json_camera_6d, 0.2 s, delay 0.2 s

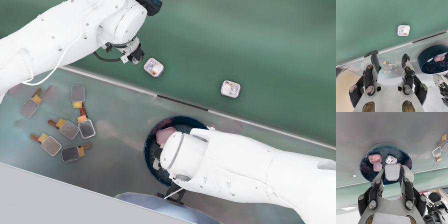R 7 115 1120, -16 14 98, -92 -38 -9, 39. L -99 -142 1148, 0 18 98, 80 60 -11, 59. Camera 1225, 0 -19 -98
{"right": {"position": [0.007, 0.115, 1.120], "rotation": [-0.361, 0.913, -0.188, -0.919, -0.382, -0.092], "gripper": 0.039}, "left": {"position": [-0.099, -0.142, 1.148], "rotation": [0.607, -0.782, 0.144, 0.795, 0.596, -0.115], "gripper": 0.059}}

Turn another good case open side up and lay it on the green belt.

{"right": {"position": [0.009, 0.113, 1.118], "rotation": [-0.409, 0.885, -0.222, -0.893, -0.438, -0.099], "gripper": 0.024}, "left": {"position": [-0.097, -0.138, 1.146], "rotation": [0.624, -0.775, 0.099, 0.781, 0.613, -0.119], "gripper": 0.061}}
